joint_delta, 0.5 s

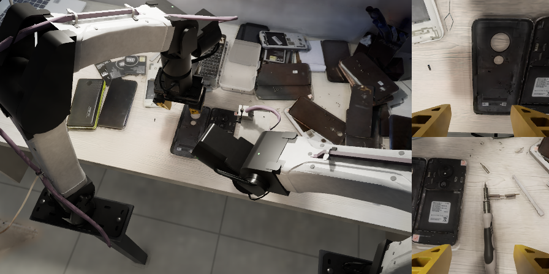R joints 73 96 59 -38 37 62, 192 -15 97, 64 4 -77, 9 -100 2, 50. L joints -30 101 74 -64 0 -31, 270 154 90, -1 1 -100, 1 -100 -1, 49. Camera -121 3 718, 46 11 -88, 23 -97 0

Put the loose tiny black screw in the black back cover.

done
